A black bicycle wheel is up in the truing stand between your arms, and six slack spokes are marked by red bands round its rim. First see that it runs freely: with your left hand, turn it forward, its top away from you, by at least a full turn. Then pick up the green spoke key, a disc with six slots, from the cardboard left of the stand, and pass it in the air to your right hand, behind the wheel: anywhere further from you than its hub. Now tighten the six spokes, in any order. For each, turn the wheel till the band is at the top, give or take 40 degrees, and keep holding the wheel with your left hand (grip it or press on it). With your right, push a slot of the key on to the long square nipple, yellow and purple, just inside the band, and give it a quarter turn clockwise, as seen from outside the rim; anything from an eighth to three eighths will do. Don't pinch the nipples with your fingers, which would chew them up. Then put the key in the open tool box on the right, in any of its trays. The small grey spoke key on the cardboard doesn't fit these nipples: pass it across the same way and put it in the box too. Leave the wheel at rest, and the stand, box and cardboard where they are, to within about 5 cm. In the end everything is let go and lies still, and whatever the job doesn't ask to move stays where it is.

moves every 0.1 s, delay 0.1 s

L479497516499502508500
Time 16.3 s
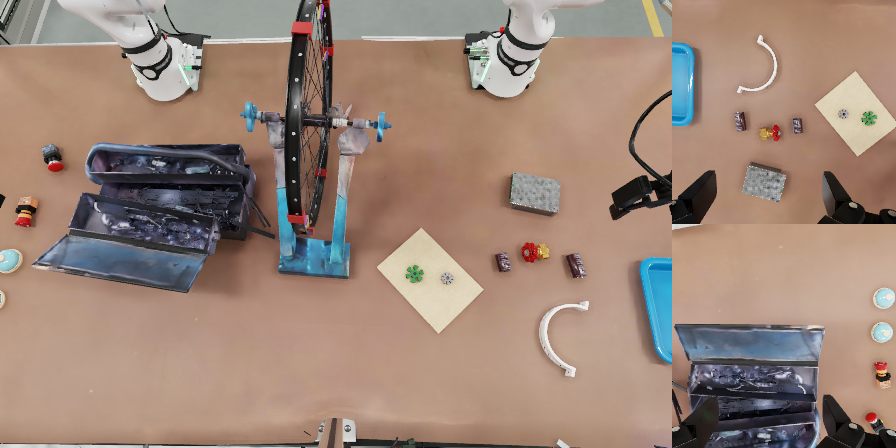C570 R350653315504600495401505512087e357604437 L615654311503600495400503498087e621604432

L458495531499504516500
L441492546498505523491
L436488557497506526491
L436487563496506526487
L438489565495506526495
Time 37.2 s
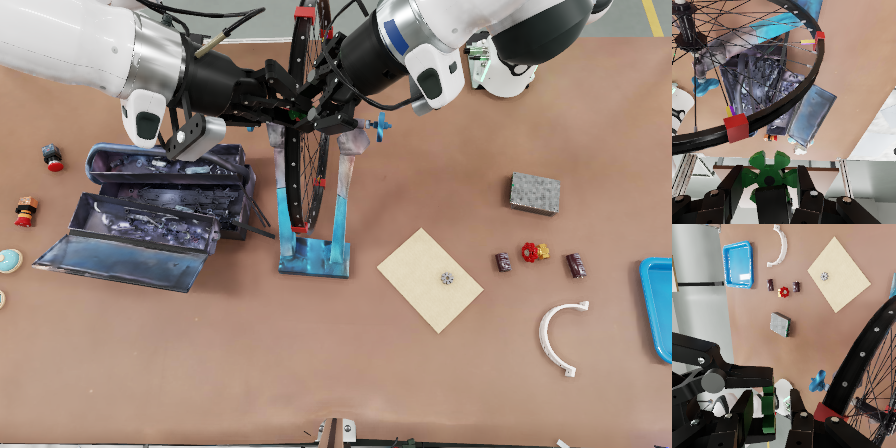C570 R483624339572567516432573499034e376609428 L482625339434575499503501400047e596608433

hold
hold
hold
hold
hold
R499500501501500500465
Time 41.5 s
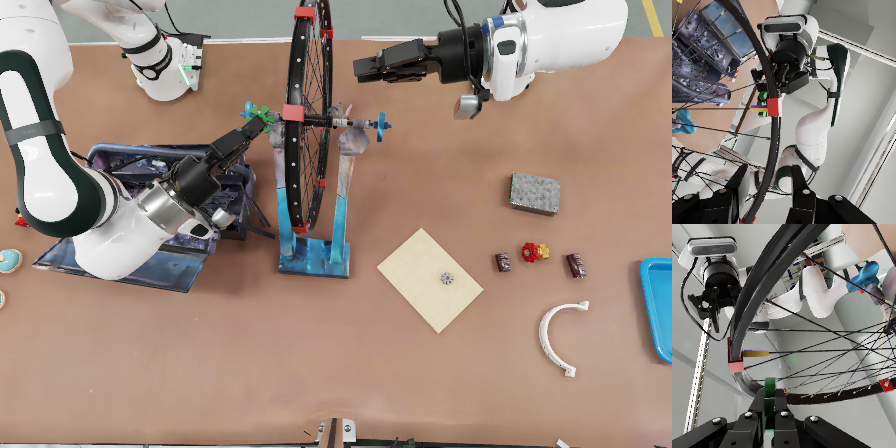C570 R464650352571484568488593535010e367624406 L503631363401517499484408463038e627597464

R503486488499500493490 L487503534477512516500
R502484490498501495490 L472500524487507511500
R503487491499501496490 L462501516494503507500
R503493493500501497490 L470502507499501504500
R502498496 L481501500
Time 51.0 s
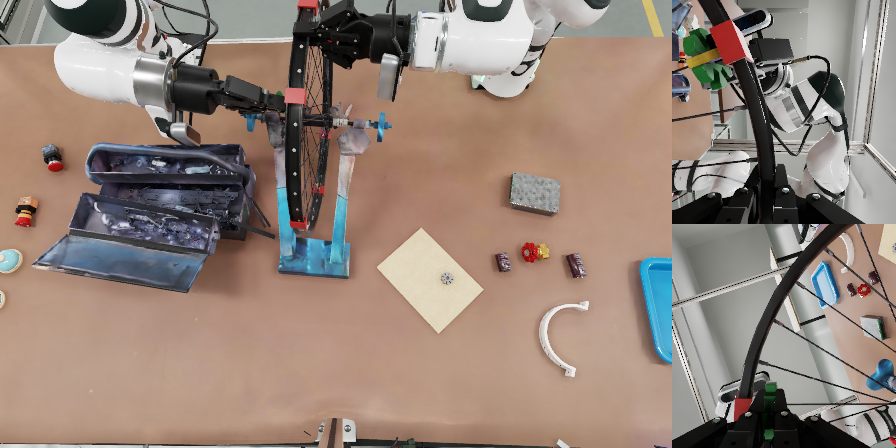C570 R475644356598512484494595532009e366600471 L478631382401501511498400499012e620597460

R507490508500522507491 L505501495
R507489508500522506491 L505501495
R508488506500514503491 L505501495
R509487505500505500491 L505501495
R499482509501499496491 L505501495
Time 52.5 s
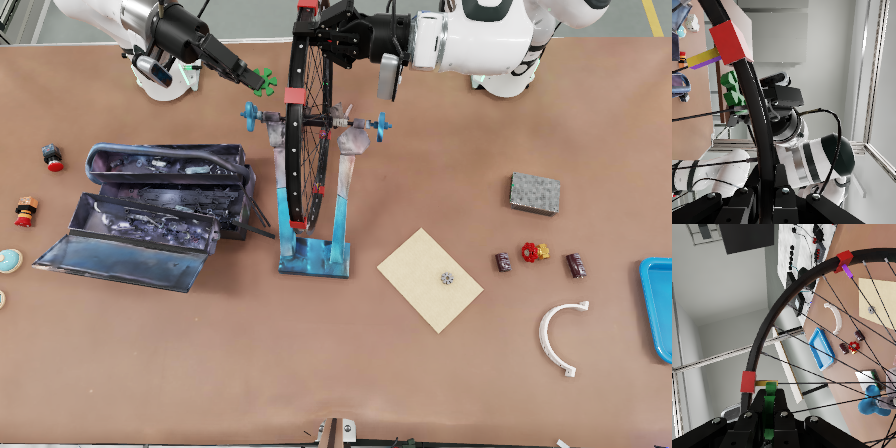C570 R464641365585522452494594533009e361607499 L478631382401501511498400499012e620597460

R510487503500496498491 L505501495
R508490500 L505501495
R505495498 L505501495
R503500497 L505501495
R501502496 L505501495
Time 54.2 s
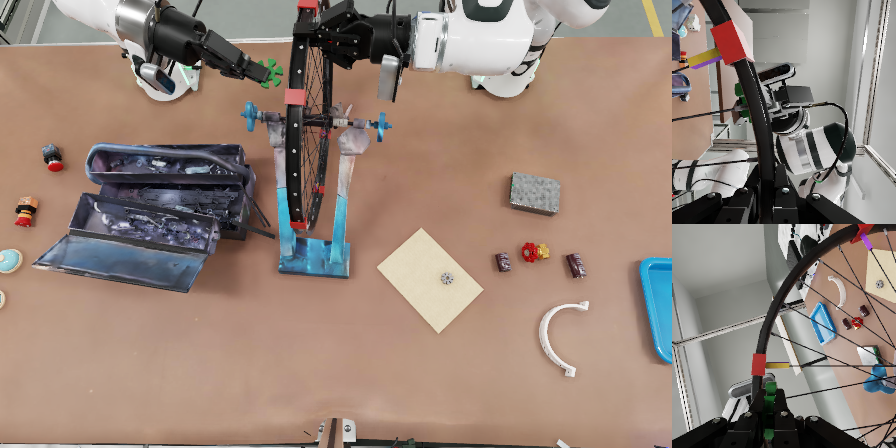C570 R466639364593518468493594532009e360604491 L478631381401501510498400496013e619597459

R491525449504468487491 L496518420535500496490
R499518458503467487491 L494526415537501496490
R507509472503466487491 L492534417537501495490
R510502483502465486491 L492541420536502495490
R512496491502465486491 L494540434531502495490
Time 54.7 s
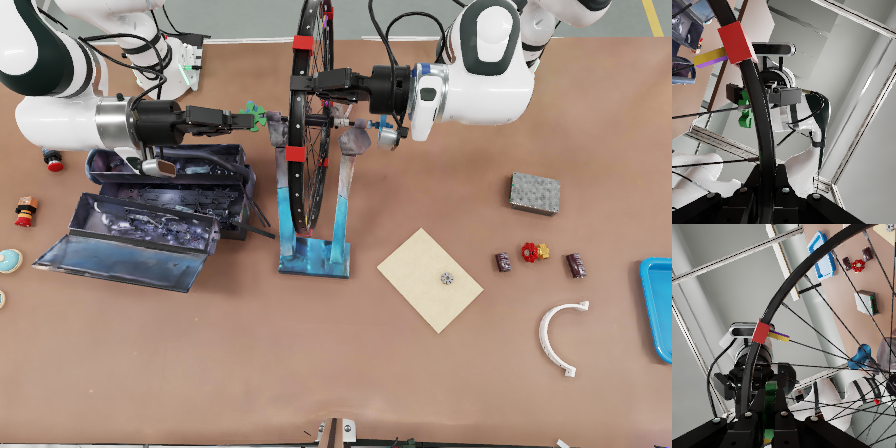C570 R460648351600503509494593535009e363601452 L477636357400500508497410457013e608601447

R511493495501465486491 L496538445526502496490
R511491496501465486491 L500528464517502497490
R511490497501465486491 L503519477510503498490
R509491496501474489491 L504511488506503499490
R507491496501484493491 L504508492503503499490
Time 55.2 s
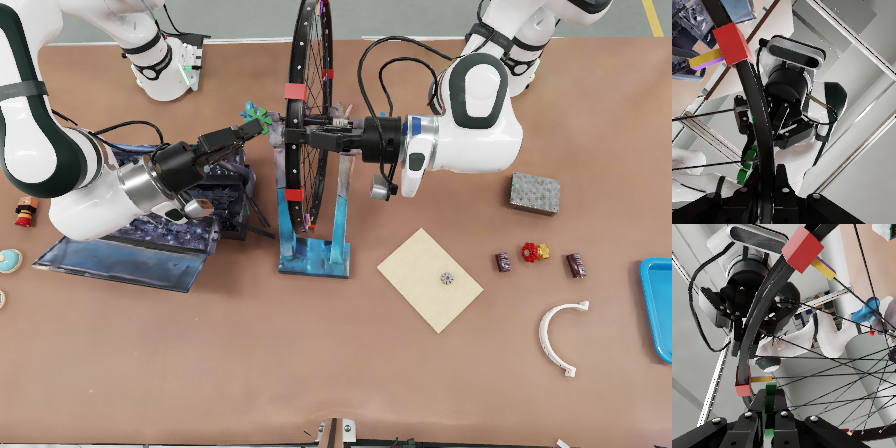C570 R463649350586487549494593535009e366612421 L474645343400501507494423436013e599606435

R504489498500492496491 L504507493503503499490
R502485503500495498491 L504507493503503499490
R501483506499497500491 L504507493503503499490
R501483507 L504507493503503499490
R501487506 L504507493503503499490
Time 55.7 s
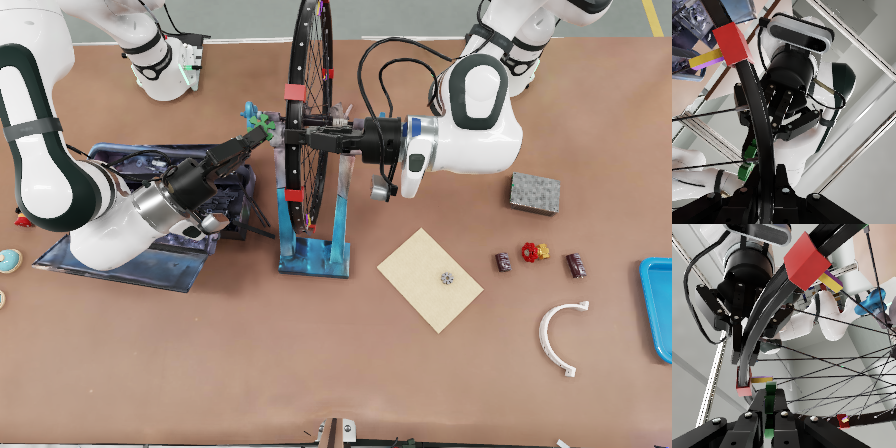C570 R465649348580483557494593535009e368620411 L474645343400501507494423436013e599606435

R500492505 L504507493503503499490
R498497503 L504507493503503499490
R498500501 L504507493503503499490
R497501500 L504507493503503499490
R498501500 L504507493503503499490
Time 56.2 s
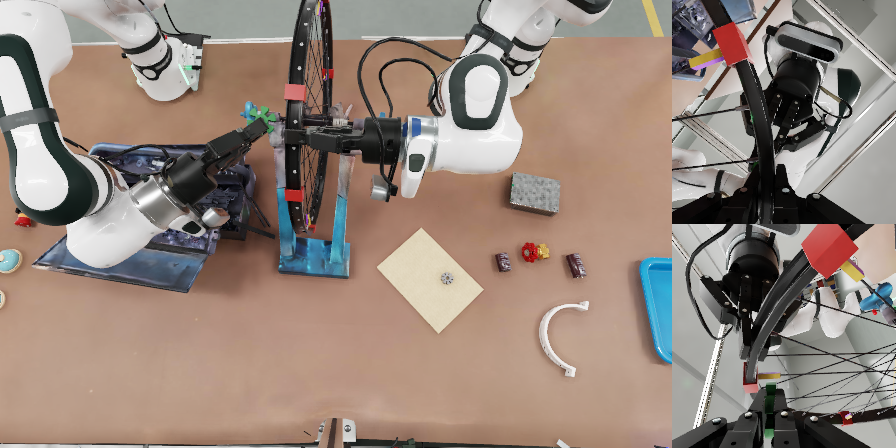C570 R465646349580484558494594534009e368619412 L474645343400501507494423436013e599606435

R499501501 L504507493503503499490
R499502501 L504507493503503499490
R500501502 L504507493503503499490
L504507493503503499490
L504507493503503499490
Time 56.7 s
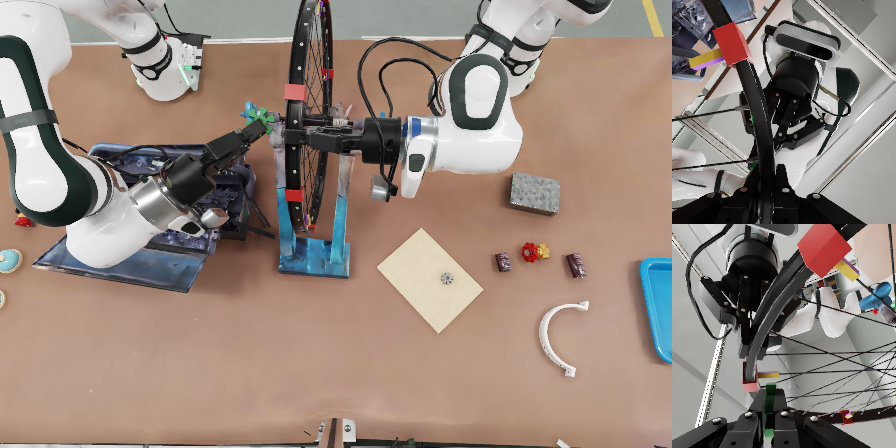C570 R465647349580484558494593535009e368619412 L474645343400501507494423436013e599606435

L504507493503503499490
L504507493503503499490
L504507493503503499490
L504507493503503499490
L504507493503503499490
L504507493503503499490
L504507493503503499490
L504507493503503499490
R507499500498504501491 L504507493503503499490
R514498502496508502491 L504507493503503499490
R520497503495511503491 L504507493503503499490
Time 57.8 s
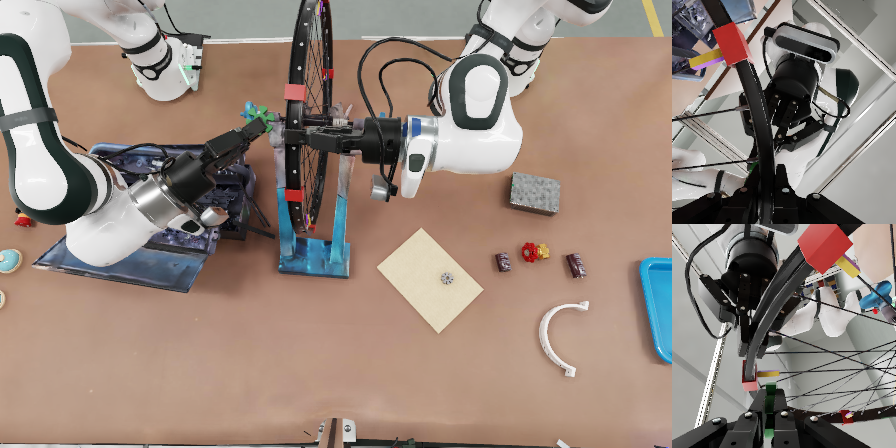C570 R465647349580484557494594535009e368618413 L474645343400501507494423436013e599606435

R523495506495513504491 L504507493503503499490
R523493509496510503491 L504507493503503499490
R522492511498507501491 L504507493503503499490
R517494507500505500491 L504507493503503499490
R513496501501504499491 L504507493503503499490
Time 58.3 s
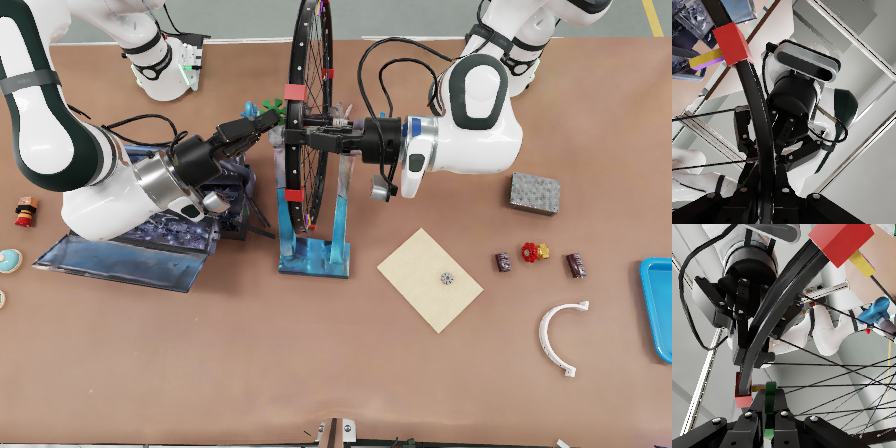C570 R471646353586492551492595530009e368612421 L474645343400501507494423436013e599606435

R509498496501504498491 L504507493503503499490
R507498493501504498491 L504507493503503499490
R507497493501503498491 L504507493503503499490
R507496493500503498491 L504507493503503499490
R506496495 L504507493503503499490
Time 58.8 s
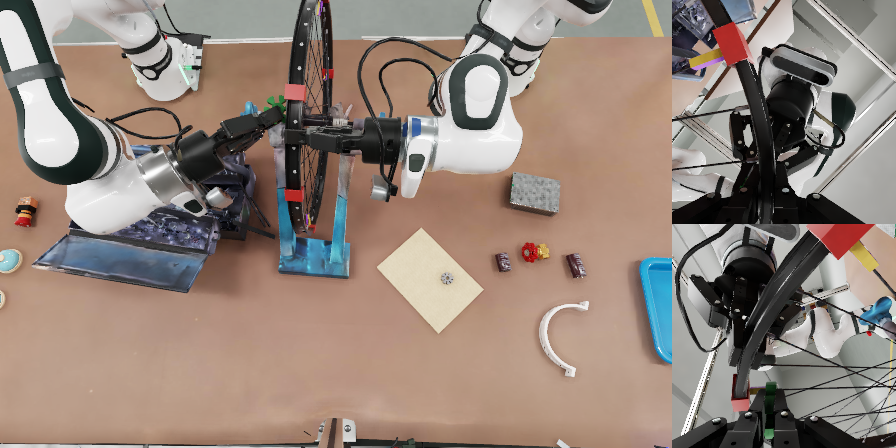C570 R472646354587491549492595530009e368611423 L474645343400501507494423436013e599606435

R505498497 L504507493503503499490
R503499498 L504507493503503499490
L504507493503503499490
L504507493503503499490
L504507493503503499490
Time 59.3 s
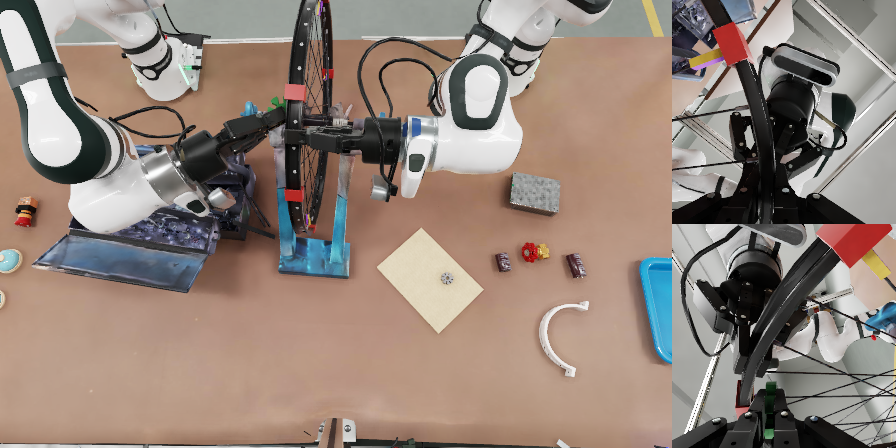C570 R474645353587490548494595530009e369611423 L474645343400501507494423436013e599606435

L504507493503503499490
L504507493503503499490
L504507493503503499490
L504507493503503499490
R504498503 L504507493503503499490
R508497506 L504507493503503499490
R512496509 L504507493503503499490
R515496511 L504507493503503499490
R511498509 L504507493503503499490
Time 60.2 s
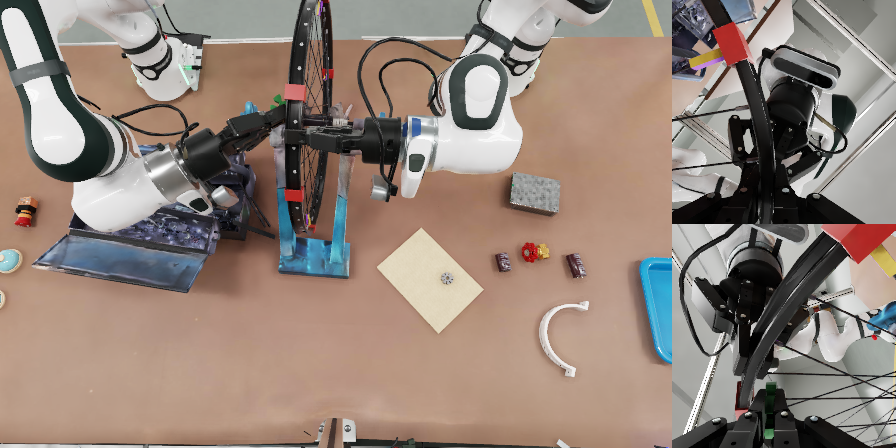C570 R475644354587490548494595530009e369611423 L474645343400501508494423436013e599606435

R510498507 L504507493503503499490
R508497505 L504507493503503499490
R507497504 L504507493503503499490
R506497504 L504507493503503499490
R506497504 L504507493503503499490
R506497504 L504507493503503499490
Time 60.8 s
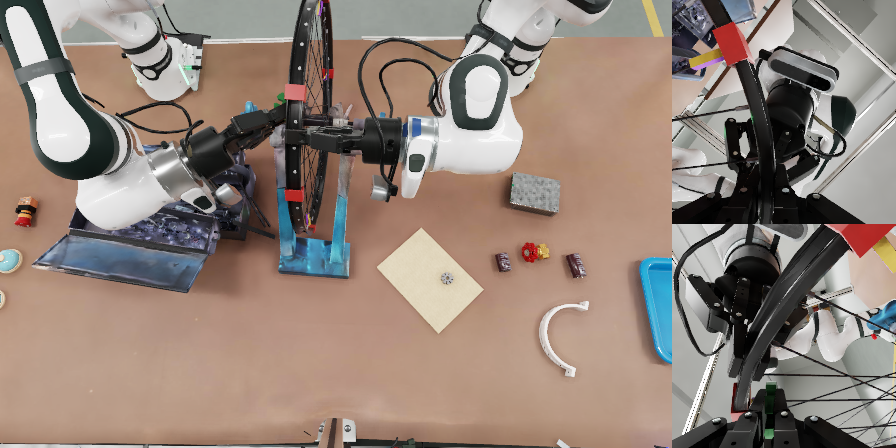C570 R476645355587491548494595530009e369611424 L474645343400501508494423436013e599606435

R505497503 L504507493503502499490
R501497501 L504507493503502499490
R501497501 L503507493503502499490
R501497501 L503507493503502499490
R501497501 L503507493503502499490
R501495502500507501491 L503507493503502499490
R501494503500513503491 L503507493503502499490
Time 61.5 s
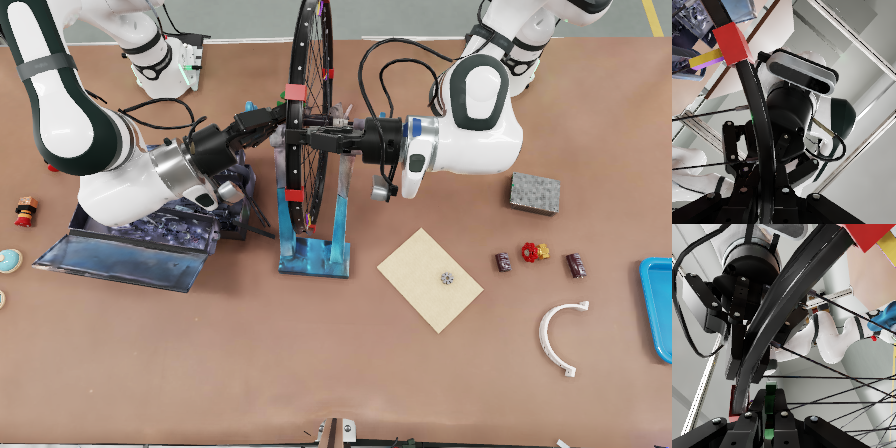C570 R477644356588491548493595530009e369609426 L475645343400501508494423436013e599606435

R500492504499519505491 L503507493503502499490
R499491506499523507491 L503507493503502499490
R499490507499524507491 L503507493503502499490
R498488509499524506491 L503507493503502499490
R499487510499523506491 L503507493503502499490
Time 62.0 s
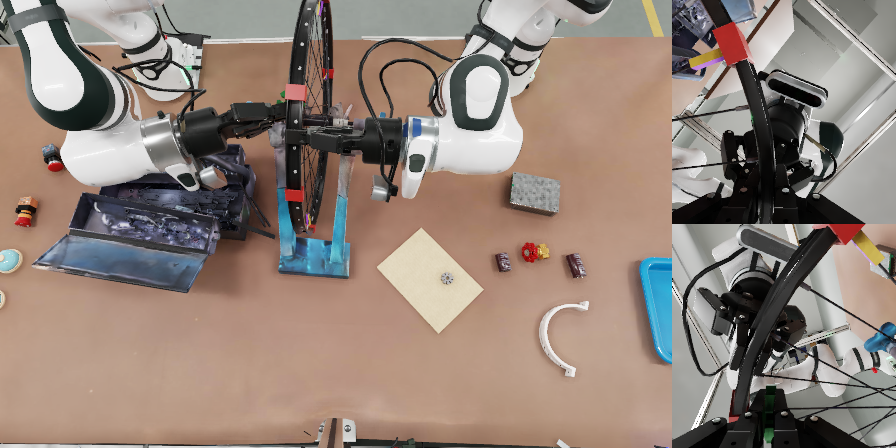C570 R477644355597499526493595530009e367603441 L475645343400501508494423436013e599606435

R499487511499522505491 L503507493503502499490
R500488512499521505491 L503507493503502499490
R501488513500520505491 L503507493503502499490
R502489514500519505491 L503507493503502499490
R503489514500519505491 L503507493503502499490
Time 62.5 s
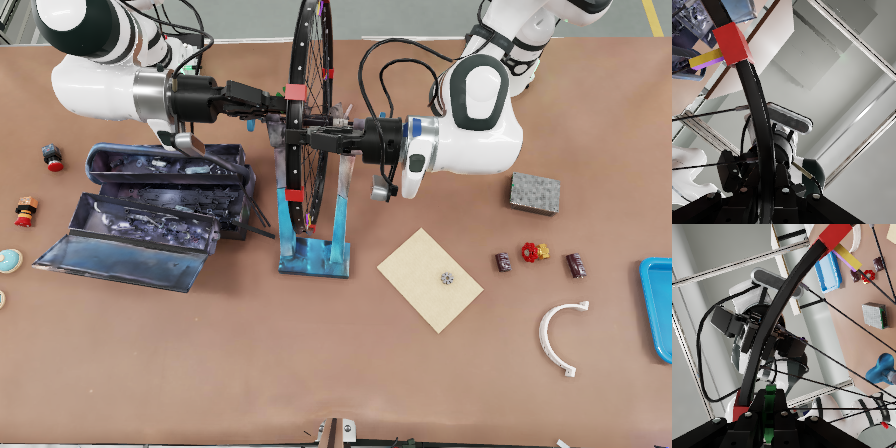C570 R476643356599509494493595529009e364599463 L475645343400501508494423436013e599606435

R504490514500519505491 L503507493503502499490
R505491514500518505491 L503507493503502499490
R506491514500517505491 L503507493503502499490
R507491513499517505491 L503507493503502499490
R508491513499517504491 L503507493503502499490
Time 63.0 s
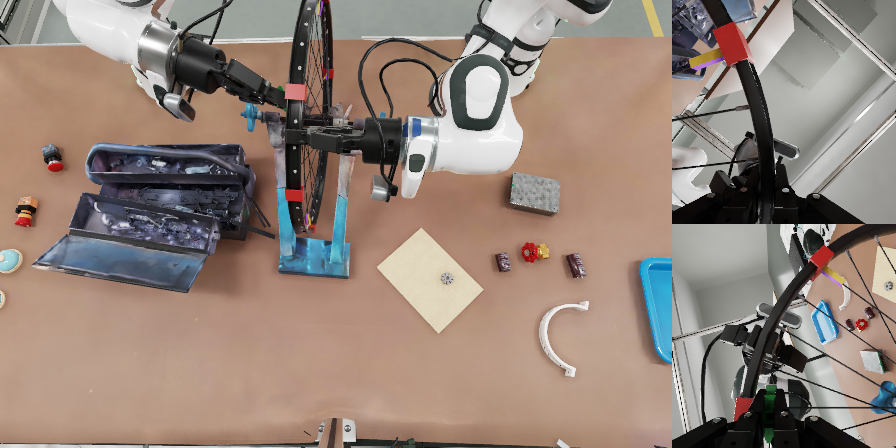C570 R475643357591518464493595530009e362600479 L475645343400501508494423436013e599606435

R509492512499517504491 L504507493503502499490
R510491511498516505491 L504508492503502499490
R513489509497516505491 L504508492503502499490
R513488504497509503491 L504508492503502499490
R514487499497503501491 L504508492503502499490
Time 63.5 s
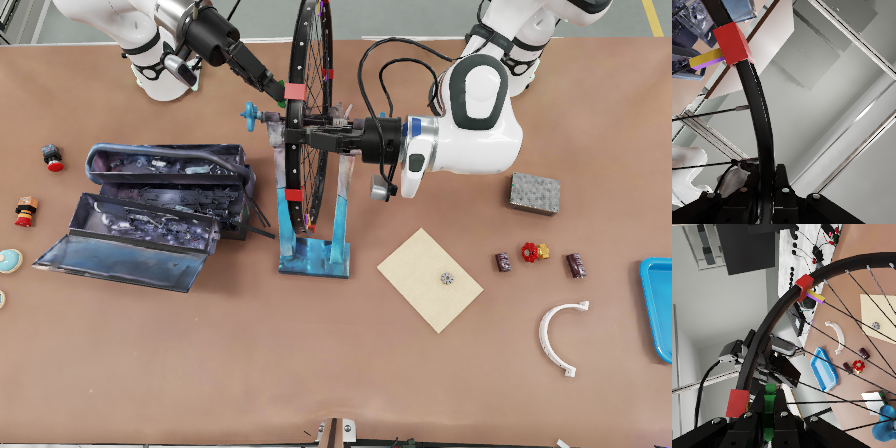C570 R473644360576526440494594533009e364602487 L474645343400501508494423436013e599606435

R513488496497498499491 L504508492503502499490
R513488495497496498491 L504508492503502499490
R513488495497496498491 L504508492503502499490
R513488495497496498491 L504508492503502499490
R513488495497496498491 L504508492503502499490
R513488495497496498491 L504508492503502499490
R513488495498496497491 L504508492503502499490
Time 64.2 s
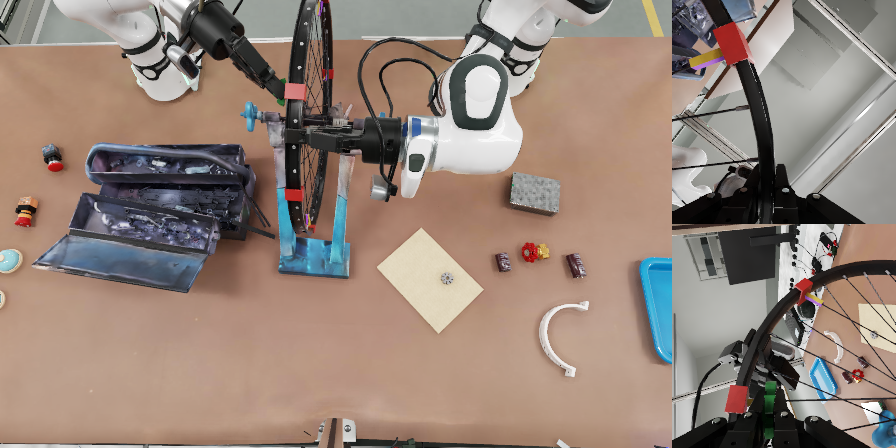C570 R474643361573527437493594532009e366603487 L474645343400501508494423436013e599606435

R512488496499497497491 L504508492503502499490
R511489496499497497491 L504508492503502499490
R510491497499498498491 L504508492503502499490
R509495499 L504508492503502499490
R507497500 L504507493503502499490
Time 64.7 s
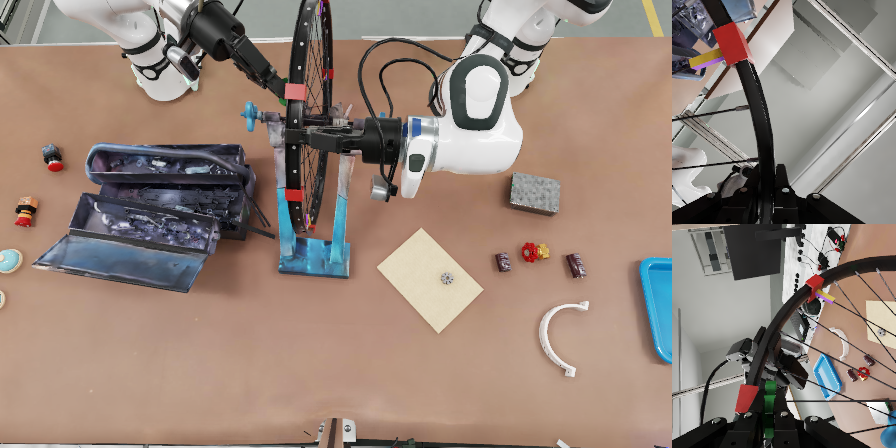C570 R475641359575525438494595530009e366603487 L474645343400501508494423436013e599606435

R507497501 L504507493503502499490
R507497501 L504507493503502499490
R495494506 L504507493503502499490
R484492511 L504507493503502499490
R473489518 L505507493503502499490
R462487524 L507507493503502499490
R465490523 L515507492503502499526
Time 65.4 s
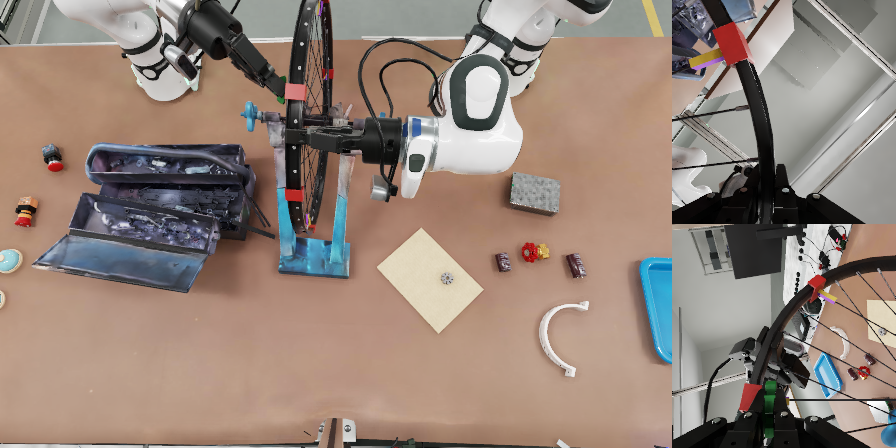C570 R473640360575524439494595530009e365603488 L474645343400501508494423436013e599606435

R470498520 L523507491503502499526
R476502513 L544507489503502499526
R480504507 L561505491502503499517
R481508503 L556491514493504500505
R482508502502501502490 L545476537484504501500
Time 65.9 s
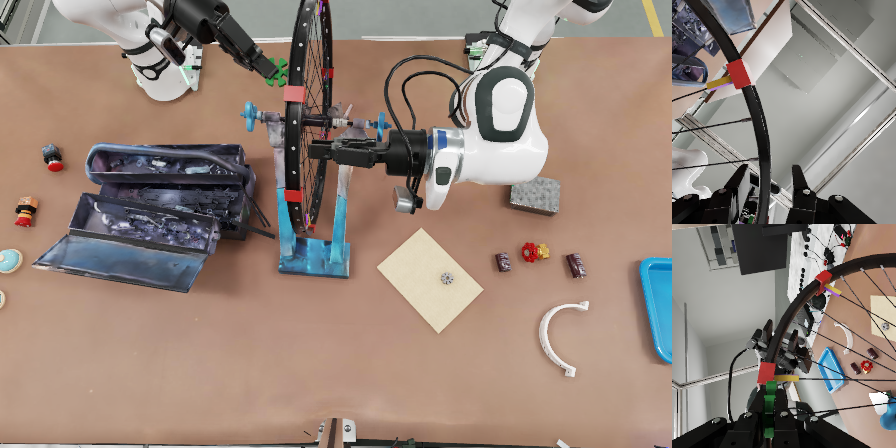C570 R469636365576522439495596528010e359604493 L487647337400501506495423436038e603605436

R484508502 L526464566473504502500
R489507504 L514459587466505502500
R495504504 L509466599461504501500
R499502503 L508474604460503501500
L508486592465502501500
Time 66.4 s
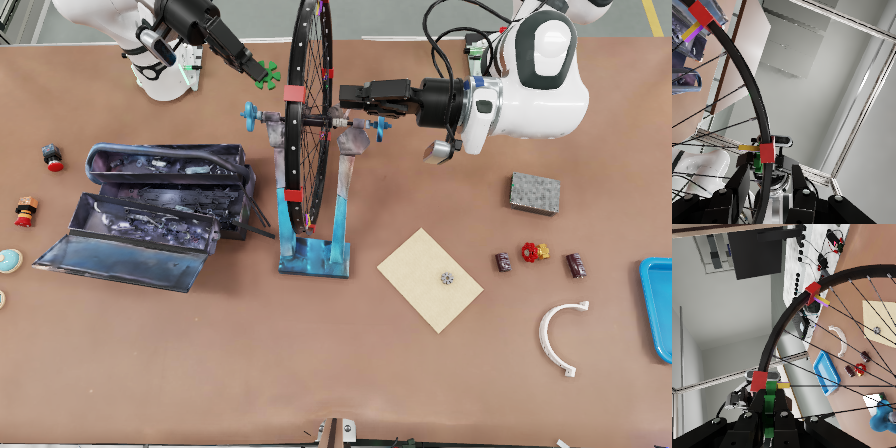C570 R465638366576524439494595530010e357605495 L496634357400500508498405470038e617599452

L508494577471502501500
R502500498 L495499550483502500500
R502500498 L480500528491501500500
R501500498 L465499513497501500500
R501500498 L455498506
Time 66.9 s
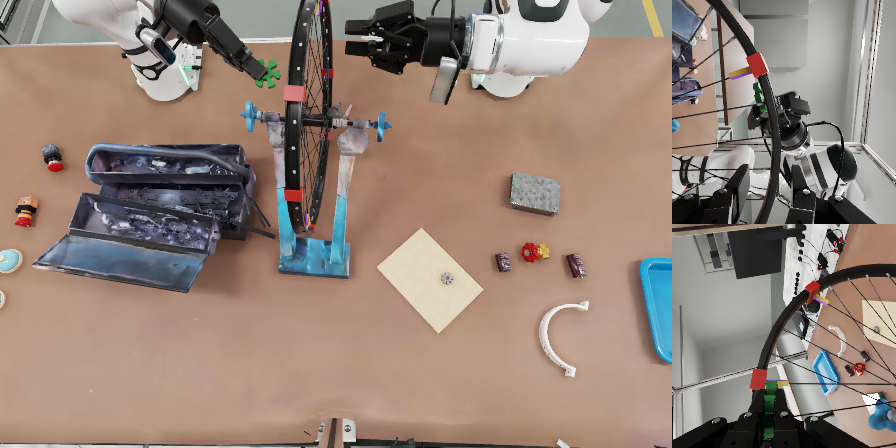C570 R465638366576524439494595530010e356605496 L498632380400502508498400500038e629597469

R501500498 L462498501
R501500498 L470497496
R501500498 L478496493
R501500498 L482495492
R501500498 L483494493
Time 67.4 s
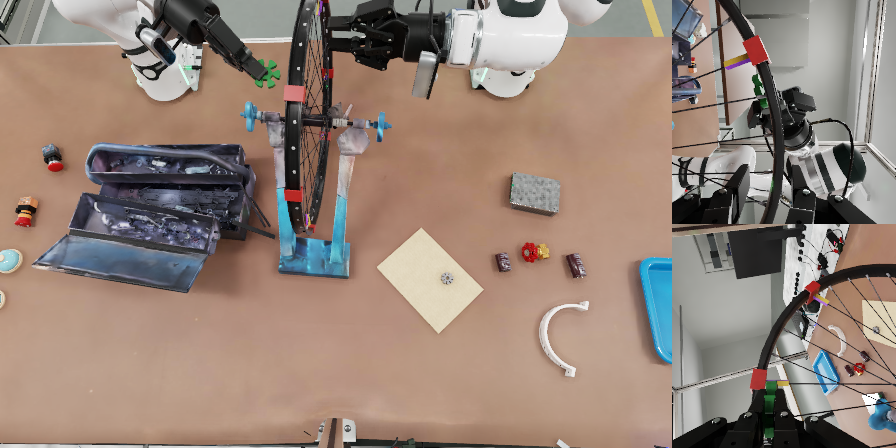C570 R465638366576524439494595530010e356605496 L491633383400503509498400501038e627597468

R501500498 L484494494
R501500498 L488496496
R501500498 L493497498
R501500498 L498498500
R501500498 L501498501
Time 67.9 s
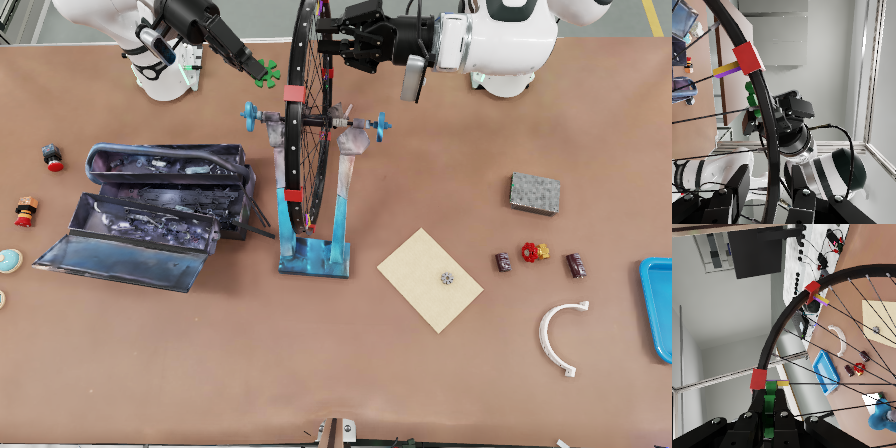C570 R465638366576524439494595530010e356605496 L487632381400502510498400501038e624597464

R501500498 L503498502
R501500498 L503498503
R501500498 L503498503
R501499498 L503498503
R501499498 L503498503
L503498503
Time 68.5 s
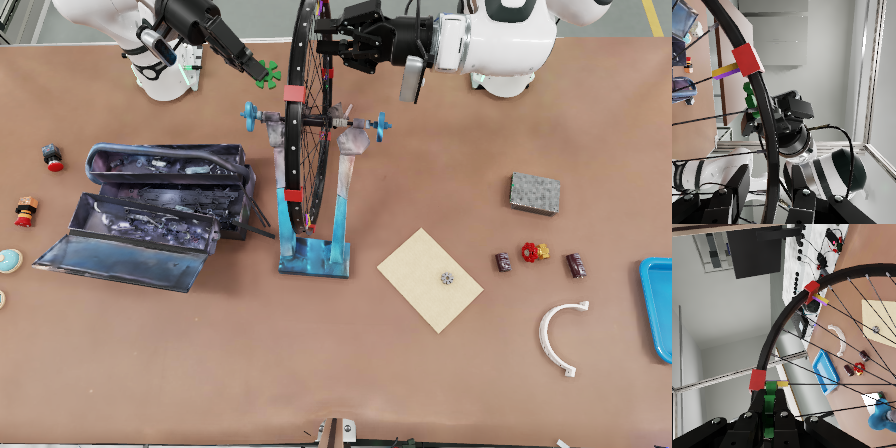C570 R465638366576524439494595530009e357605495 L486632381400502510498400500038e624597464

L503498503
L503499503
L503500502
L503501502
L503502502
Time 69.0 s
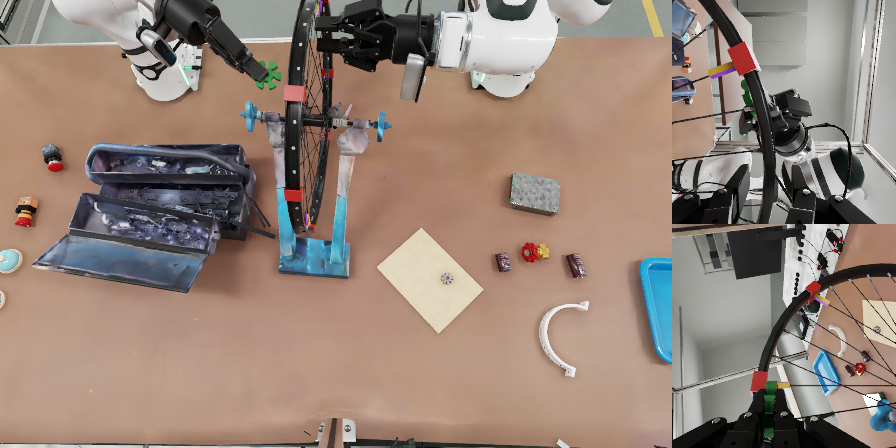C570 R465638365576524439494595530009e357605495 L487631381400502510498400500038e624597464

L502503502
L502502501
L502501501
hold
hold
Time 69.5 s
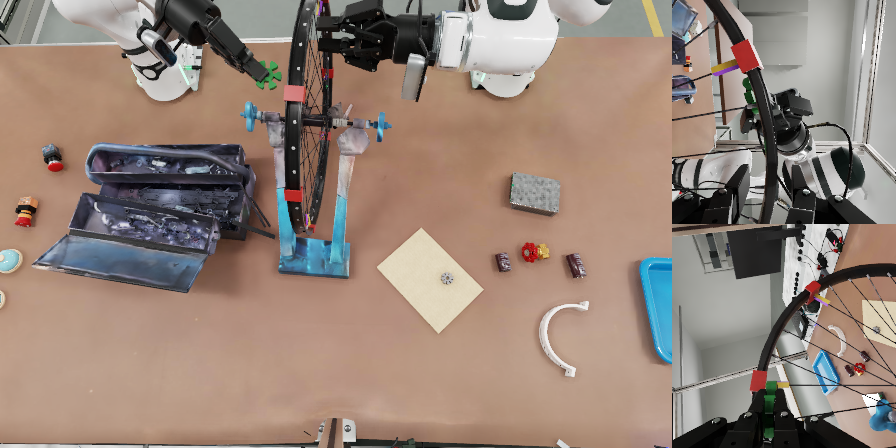C570 R466638365576524439494595530009e357605495 L487631381400502510498400500038e624597465

hold
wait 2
R497506488501492497491 L491501498501500500500
R495512476501484494490 L481502497
R492518467502477492491 L471502498
R488525463503474492491 L462502497
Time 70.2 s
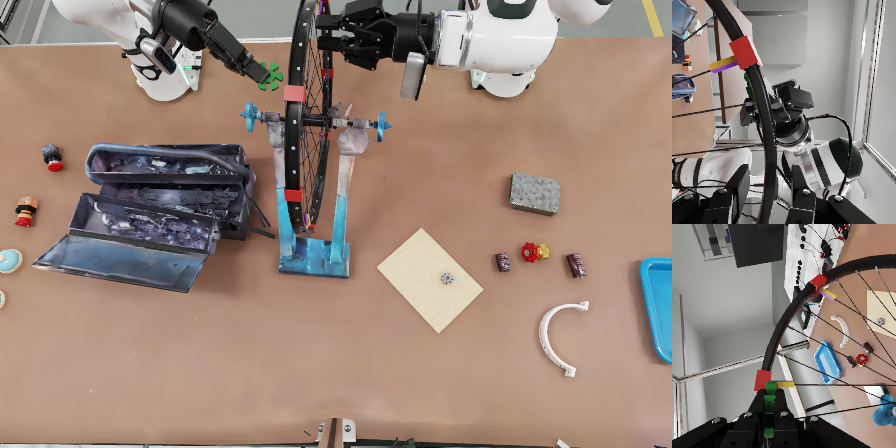C570 R466637363582521446495595530009e357604492 L486631383401501510499400500038e624597465

R490527468504473492491 L466503493
R495524474504473491491 L472503490
R499518481503472491491 L481503488500499500462
R503512483503472490491 L487502487500499500462
R505507486502472490491 L490501480504498499463
